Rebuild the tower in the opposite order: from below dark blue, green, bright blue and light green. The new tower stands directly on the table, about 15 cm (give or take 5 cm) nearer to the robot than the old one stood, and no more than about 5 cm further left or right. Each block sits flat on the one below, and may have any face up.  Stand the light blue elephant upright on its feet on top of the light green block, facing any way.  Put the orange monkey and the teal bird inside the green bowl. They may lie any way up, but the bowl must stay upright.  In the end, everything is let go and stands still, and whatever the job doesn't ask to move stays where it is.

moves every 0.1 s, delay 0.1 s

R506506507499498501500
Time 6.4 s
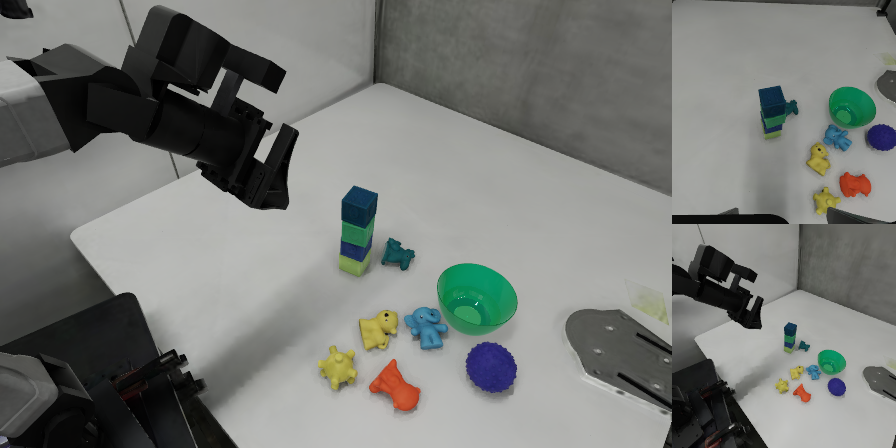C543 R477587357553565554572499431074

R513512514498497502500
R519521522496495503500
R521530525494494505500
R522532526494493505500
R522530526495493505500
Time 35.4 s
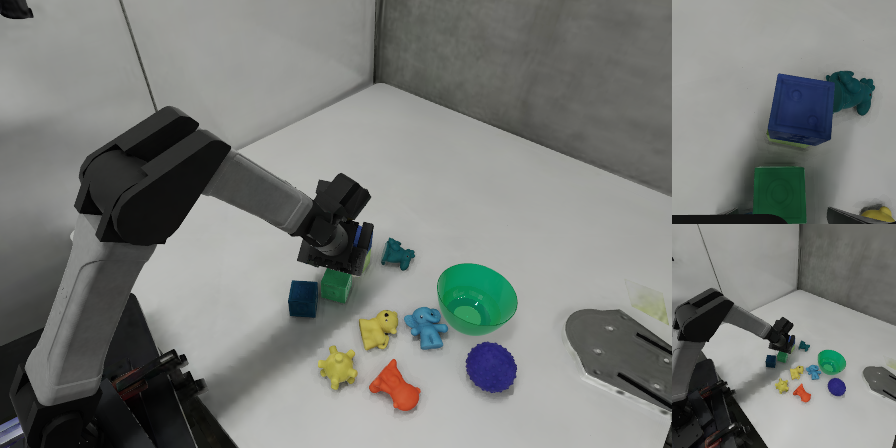C543 R502657383521580556595498469074

hold
R500511504
R501521507500499501500
R500529509
R500527511499498502500
R505515515
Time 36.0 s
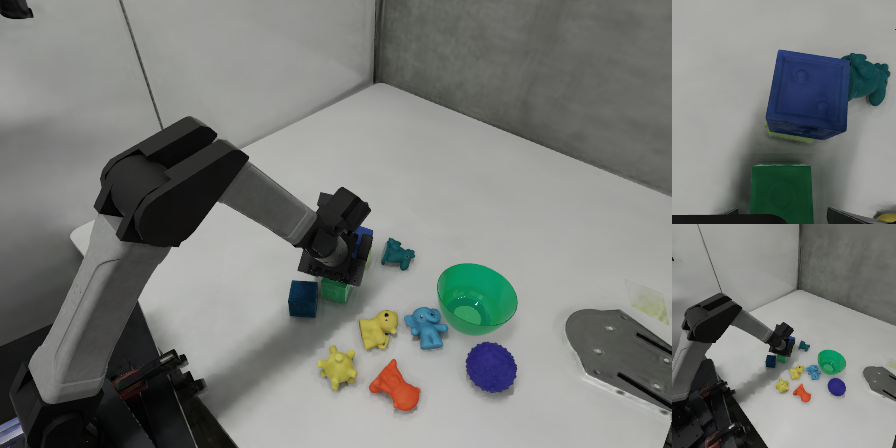C543 R501666382518582554595500468074

R509505519503498498500
R507505518503498498500
R503507514
R500507509
R498506506
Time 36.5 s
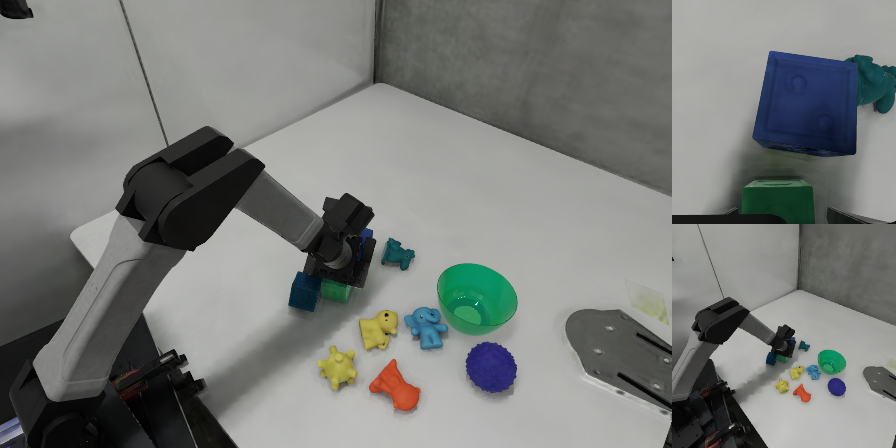C543 R504670386519580556595500468074

R498505504499498500487
R498505503499498500487
R498505503
R499505503
R499504502
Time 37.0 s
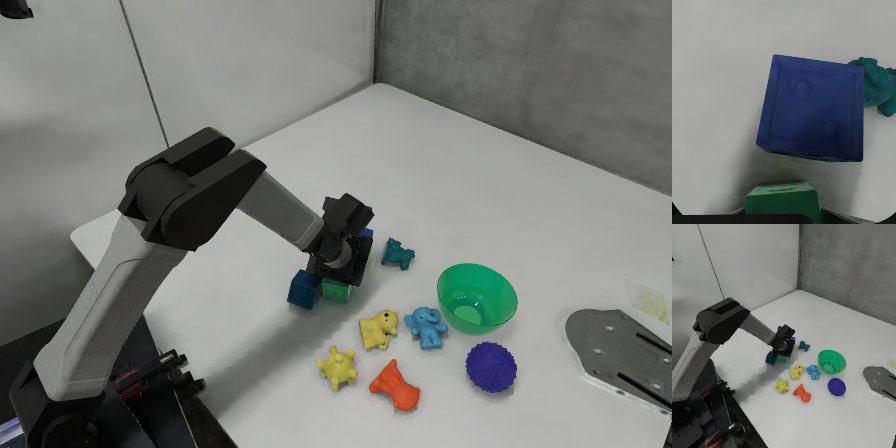C543 R503670388518580557595501468062

R498503500
R499502499
R499502498
R499502498499499500460
R499502498499500500460
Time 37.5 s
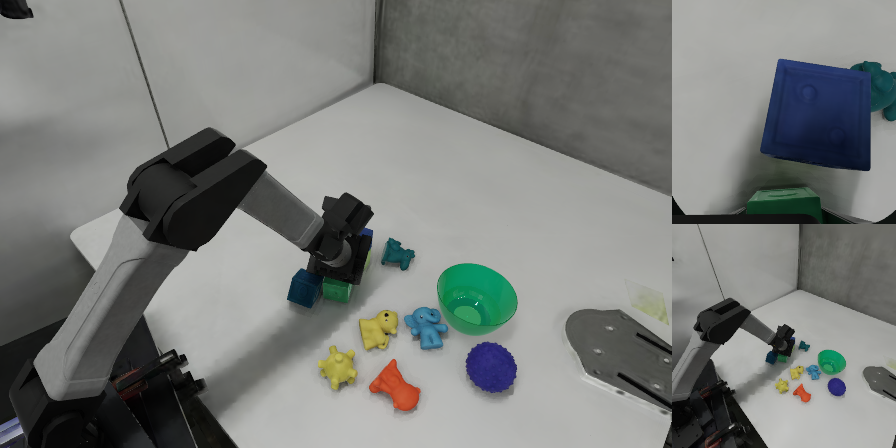C543 R503671388518580557595500469055

R499502498499500500460
R499502498499500500460
R499502498499500500460
R499502498499500500460
R499502498
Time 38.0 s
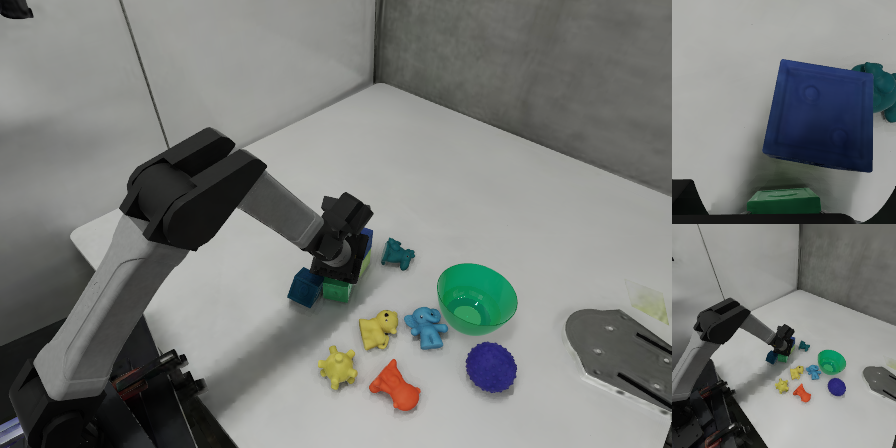C543 R503671388518580557595500470046

R499502498
R500498498
R500494498
R500491499
R501486500
R502487500
R502487501
R502487502
R502487502
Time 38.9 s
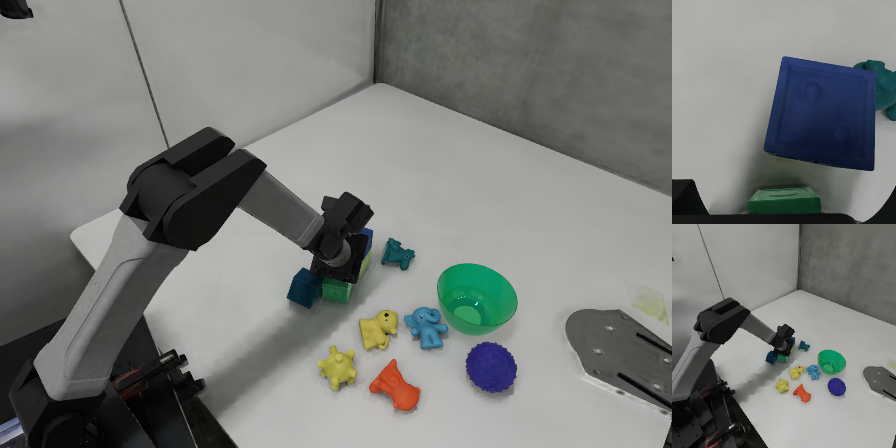C543 R503671388517581556596500471045

R502487502
R502487502
R503487502
R503488503
R503489504
R503489505
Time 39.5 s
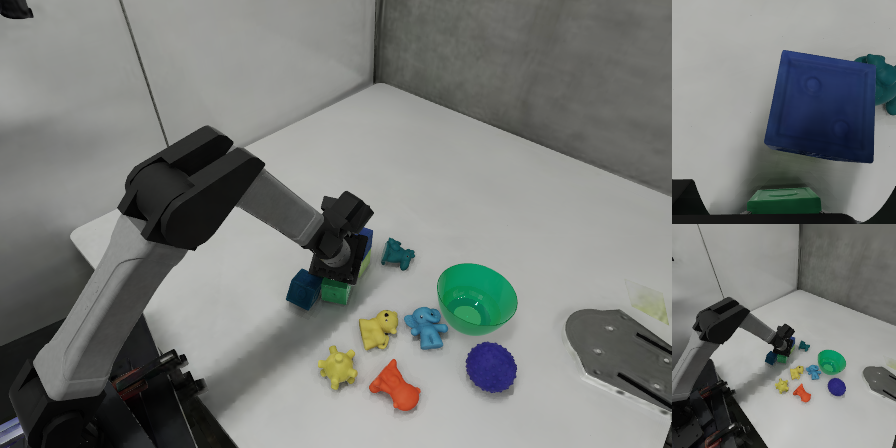C543 R502670387517582555595500470045

R503490505
R502490505
R502491505
R502493504
R501495504
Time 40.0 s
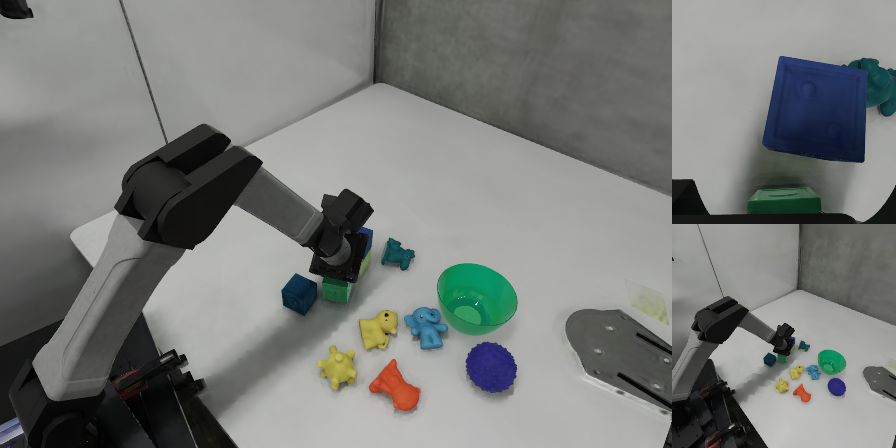C543 R503669387518582555595499470045

R501497503
R500498503
R501499503
R501499503
R500499502
R500499502
hold
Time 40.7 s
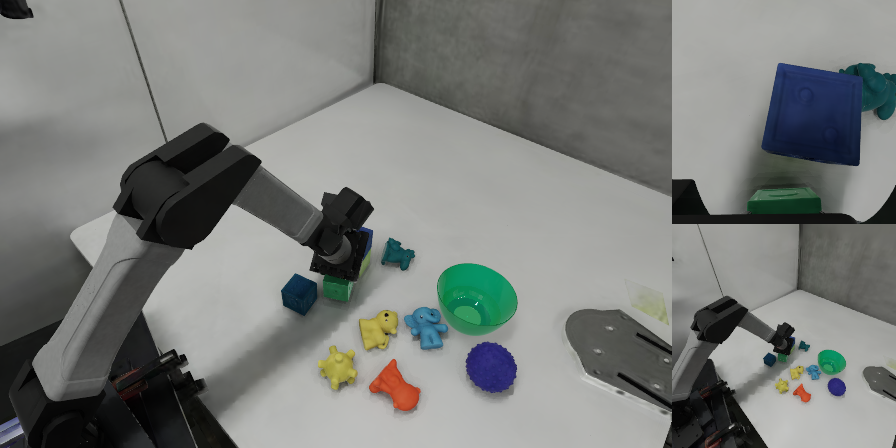C543 R503668387519581555595499470045

hold
hold
hold
hold
R502484502501501499490
R505468503
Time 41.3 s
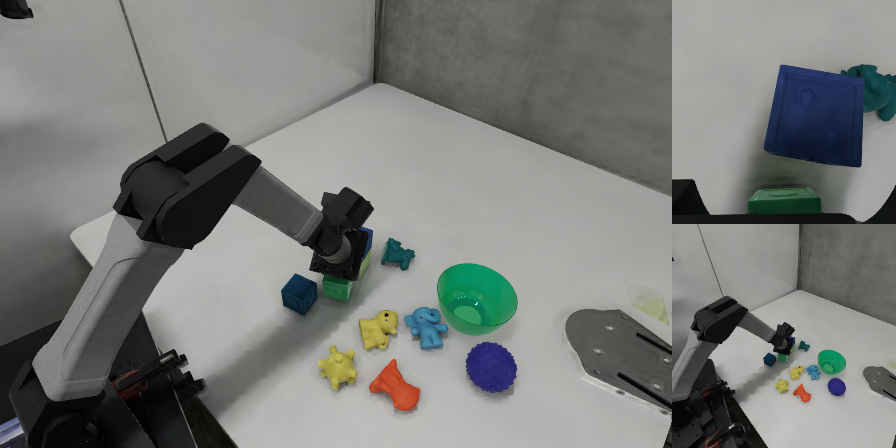C543 R503668388518581556595499470045

R507449504503501497490
R511435508505500494490
R512428510506501493490
R510427508506501493490
R496454500504504496490
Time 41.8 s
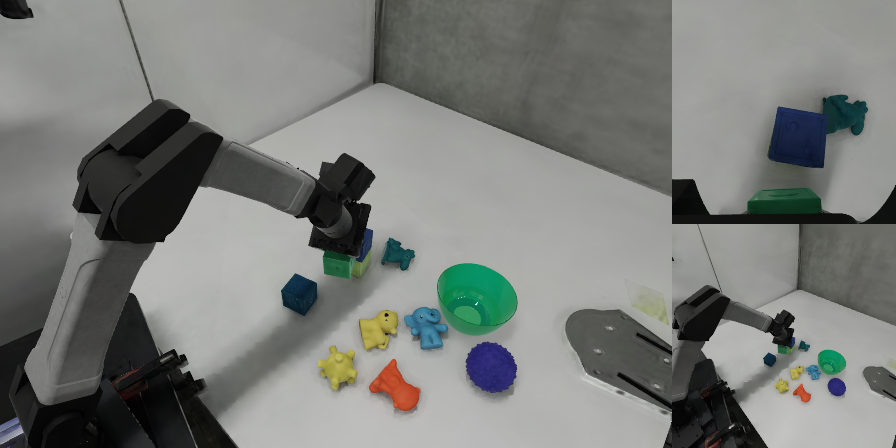C543 R504651388520579558595498469045

R483480493501507500490
R470509486497510504490
R463527482495511505490
R466535481494511505490
R473531482493511505490
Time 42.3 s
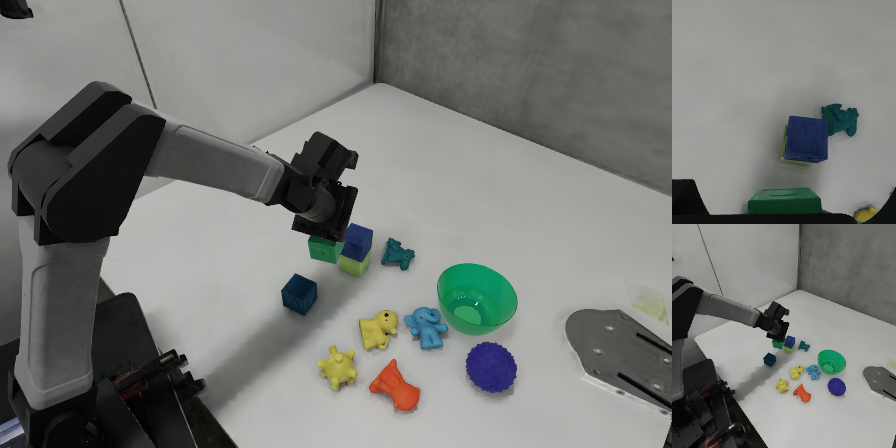C543 R495640387526575561593498463045

R481525485494510503490
R487519487495509502490
R490515489496507501490
R492514490496506500490
R493513492497505500490
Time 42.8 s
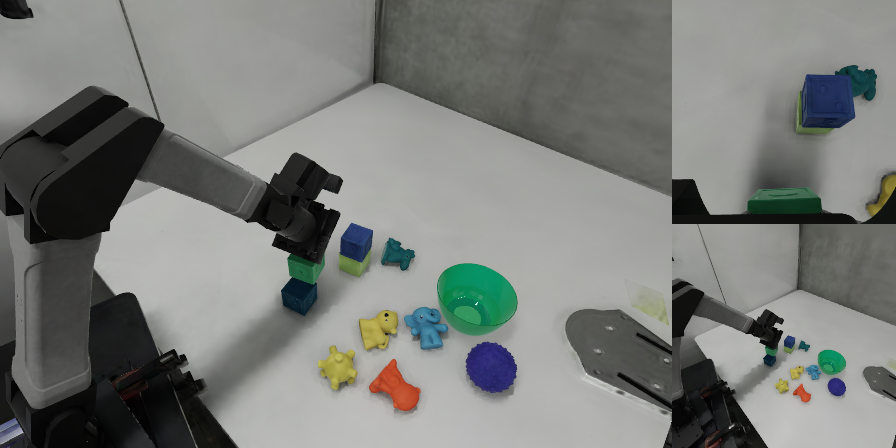C543 R488648383526579555589501455045

R493512492497504500490
R493511492497504500490
R494511492496504500490
R494511493496503500490
R495511494497503499490
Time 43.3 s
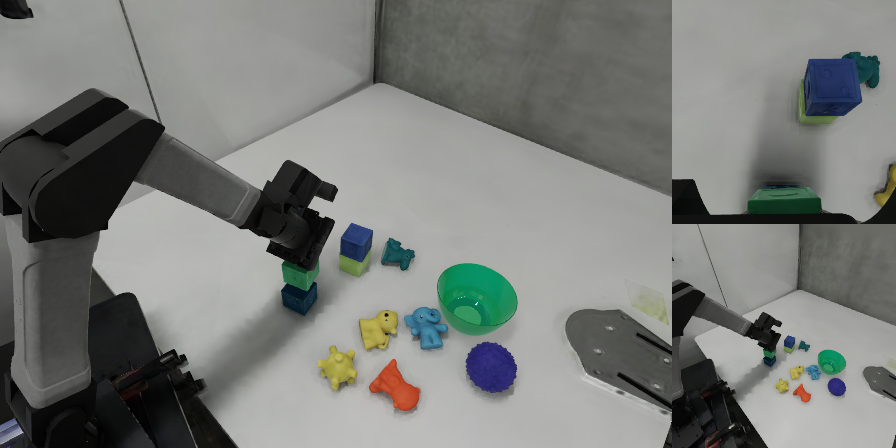C543 R485651381527580554588502452045

R496510494497503499490
R497508493496502500490
R498507494497502499490
R499506494497502499490
R499506494497501499490
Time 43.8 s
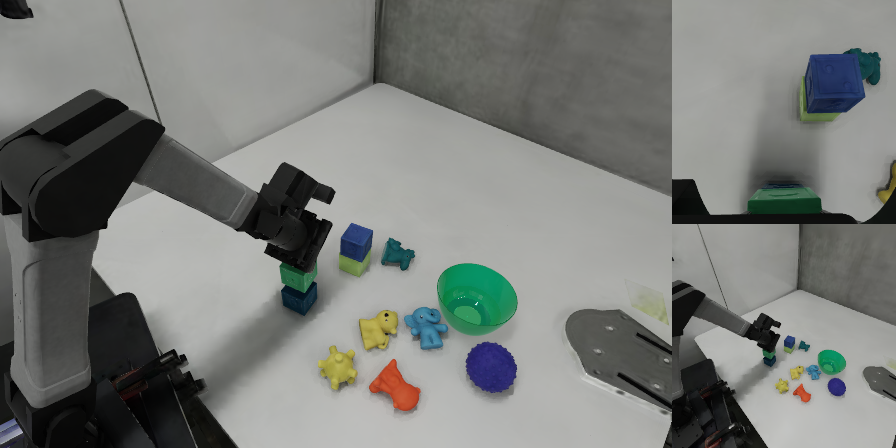C543 R484652381528580554587502451045

R499505495497501500490
R499505496
R499504496
R498504497
R498504497
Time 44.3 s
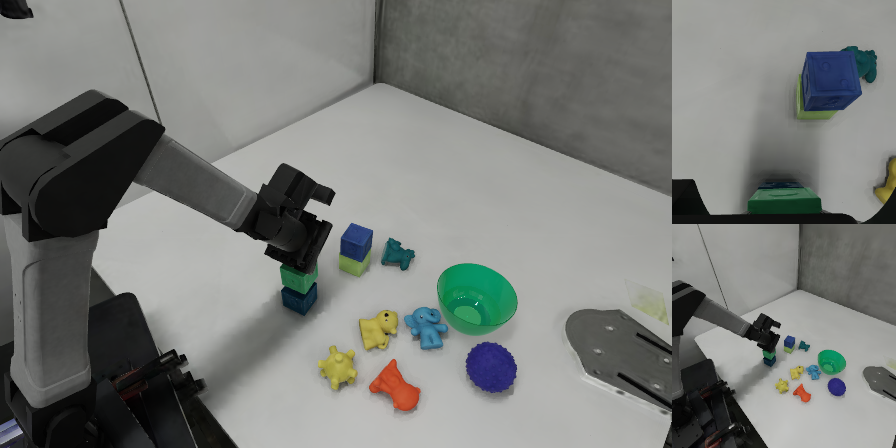C543 R484652380530580552587500450045

R498503498
R499503499
R499502499
R499502499
R499502499
R499502499
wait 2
R500507501
R499513503500501500490
R499516503
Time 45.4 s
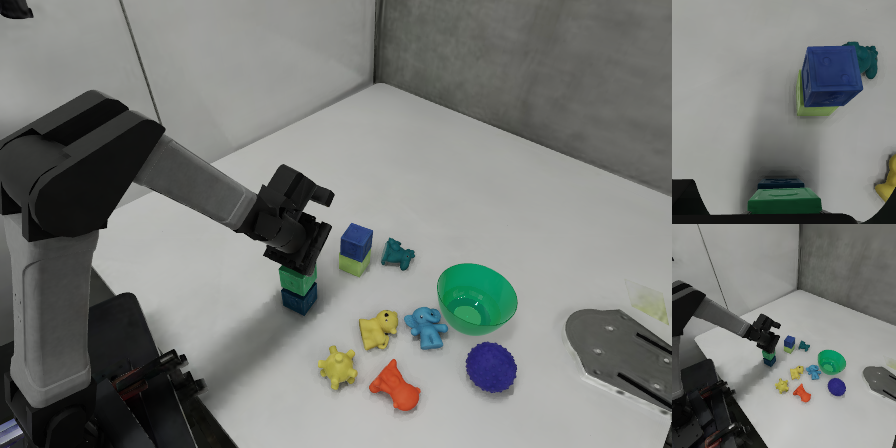C543 R484653380530580552587500450045

R498519501
R499516499
R500511499
R501507500
R501506501
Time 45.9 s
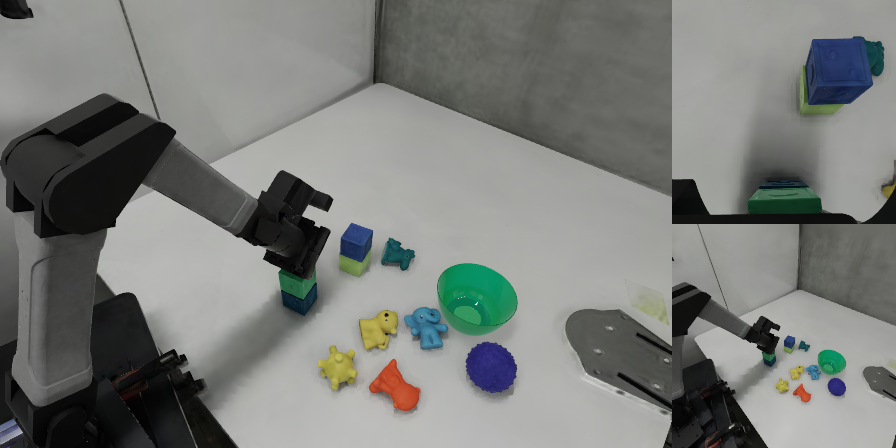C543 R483656380530581551587500450045

R501507500
R501506500
R500506500
R500504500499501500530
R500502500500501500530
R500501500500500500528
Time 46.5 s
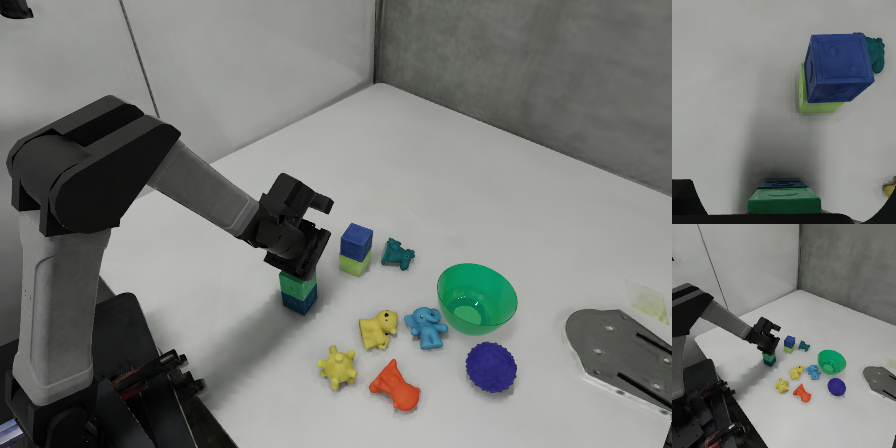C543 R483657380530581551586500449057

R500501500500500500507
hold
hold
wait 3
R501485502
R502470505
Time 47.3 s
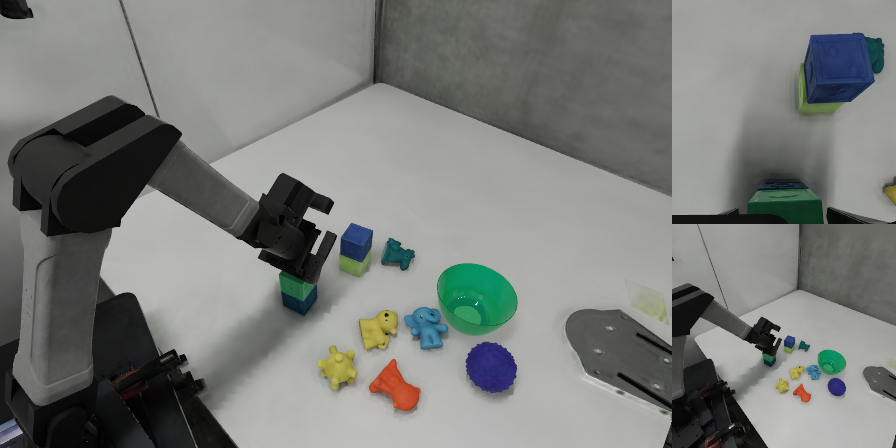C543 R483658380530581550586500449074

R509461518500499499500
R522449539505498496500
R533449551508498494500
R534463546506498496500
R534482530501498499500
